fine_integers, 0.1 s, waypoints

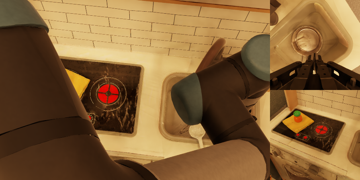R 371 -310 107, 0 2 -100, -64 -77 -1, 1. Camera 75 -137 909, 38 4 -92, 12 -99 0
37084,-30988,10653,-29409,10628,69,124

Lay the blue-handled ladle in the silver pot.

34022,-30345,11650,-30025,5506,-225,4112
